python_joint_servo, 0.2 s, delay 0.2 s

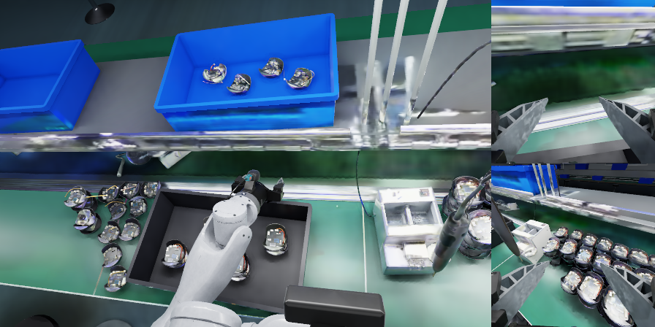R joints -5 42 -5 -98 62 9 62, 247 -510 268, 72 37 -58, 46 -89 -1, 82. L joints 98 -55 -82 -127 -52 52 28, 452 190 148, 80 -14 -58, -16 -99 2, 83. Camera 7 0 987, 49 26 -83, 14 -97 -22
right.servo_j([-0.085, 0.730, -0.080, -1.710, 1.075, 0.163, 1.077])
right.gripper.move(0.082)
left.servo_j([1.709, -0.967, -1.433, -2.224, -0.912, 0.903, 0.490])
left.gripper.move(0.083)

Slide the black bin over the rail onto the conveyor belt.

right.servo_j([-0.185, 0.636, 0.033, -1.665, 1.016, 0.279, 1.224])
left.servo_j([1.745, -0.906, -1.459, -2.239, -0.966, 0.861, 0.493])
